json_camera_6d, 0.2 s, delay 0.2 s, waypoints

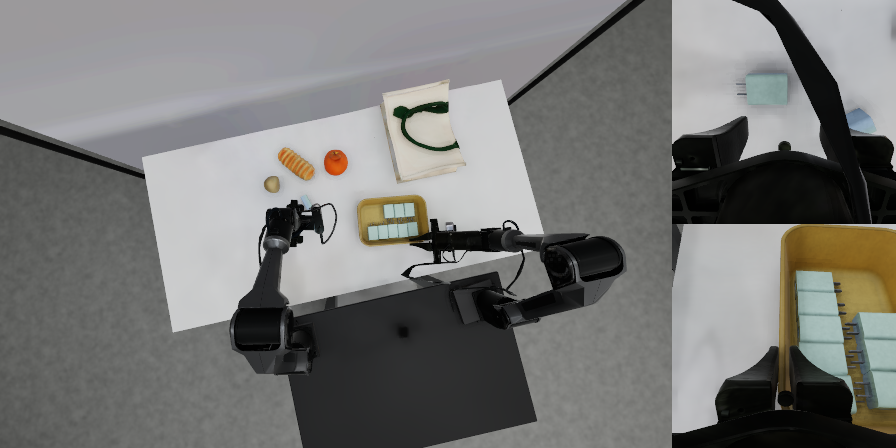R 263 60 828, -79 7 61, -9 -100 1, 8. L -128 3 822, -1 6 100, 1 -100 6, 71. Camera 895, -1 -6 -100
{"right": {"position": [0.263, 0.060, 0.828], "rotation": [-0.613, 0.045, -0.789, -0.086, -0.996, 0.010], "gripper": 0.008}, "left": {"position": [-0.128, 0.003, 0.822], "rotation": [-1.000, -0.015, -0.009, 0.015, -0.998, 0.061], "gripper": 0.071}}

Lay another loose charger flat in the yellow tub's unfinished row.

{"right": {"position": [0.263, 0.061, 0.828], "rotation": [-0.616, 0.036, -0.787, -0.082, -0.996, 0.019], "gripper": 0.002}, "left": {"position": [-0.137, 0.004, 0.822], "rotation": [-1.000, -0.011, -0.001, 0.011, -0.998, 0.061], "gripper": 0.072}}
